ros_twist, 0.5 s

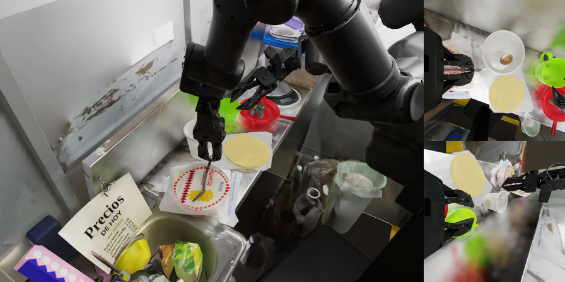R 465 148 107, 19 84 -52, 97 -9 21, 35. L 328 371 79, 8 -9 -99, -76 -65 0, 8. Camera -159 757 740, 57 -46 -68, -62 -78 0

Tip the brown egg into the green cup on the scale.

right_twist: {linear: {x: 0.000, y: -0.001, z: 0.000}, angular: {x: 0.00, y: 0.00, z: 0.00}}
right_gripper: {position: 0.034}
left_twist: {linear: {x: 0.002, y: -0.002, z: -0.001}, angular: {x: 0.00, y: 0.00, z: -0.01}}
left_gripper: {position: 0.034}
